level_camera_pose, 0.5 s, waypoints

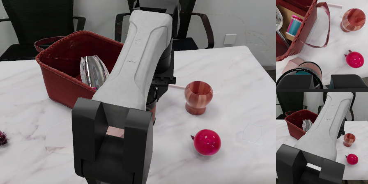R 44 440 458, 5 93 35, 99 -2 -11, 3. Camera 675, 0 68 74, 100 0 0
R511610364505593535599498489003

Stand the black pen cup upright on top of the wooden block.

R503610364500592538600500501000
